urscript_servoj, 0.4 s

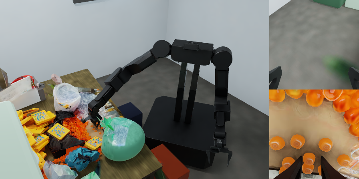R joints -25 49 26 -46 -64 -13 69, 487 -583 20, 0 1 -100, -56 -83 0, 27. L joints 6 -10 0 85 1 -1 -35, 609 279 78, 83 9 -55, 1 -99 -15, 99. Torso joints 200. Base. Camera 1624 100 1222, -78 -26 -56, -32 95 0
servoj([-0.4429, 0.8491, 0.4543, -0.7970, -1.1152, -0.2341, 1.2033]) # right
rq_move(185) # right
servoj([0.1070, -0.1691, -0.0017, 1.4874, 0.0158, -0.0091, -0.6105]) # left
rq_move(2) # left
set_torso([0.200])
set_base([0.000, 0.000, 0.0000])

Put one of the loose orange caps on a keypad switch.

servoj([-0.4459, 0.8443, 0.4543, -0.7959, -1.1151, -0.2339, 1.2023]) # right
rq_move(187) # right
